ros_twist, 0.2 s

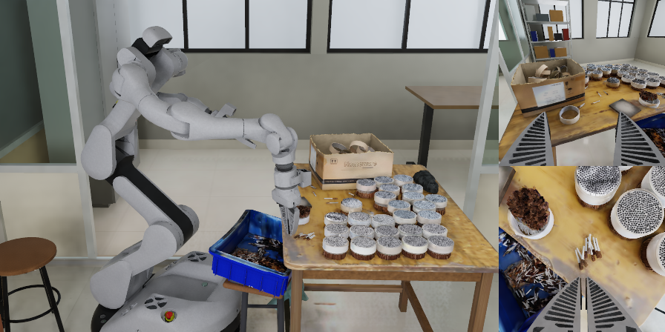R 622 -217 39, 8 12 -99, 83 -55 0, 8. L 336 269 183, 93 2 -38, 2 -100 -1, 119. Camera 1021 -1732 843, -32 88 -34, 94 34 0

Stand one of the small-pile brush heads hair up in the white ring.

right_twist: {linear: {x: -0.002, y: 0.024, z: -0.038}, angular: {x: 0.17, y: -0.13, z: -0.30}}
right_gripper: {position: 0.009}
left_twist: {linear: {x: 0.000, y: 0.000, z: 0.000}, angular: {x: 0.00, y: 0.00, z: 0.00}}
left_gripper: {position: 0.119}
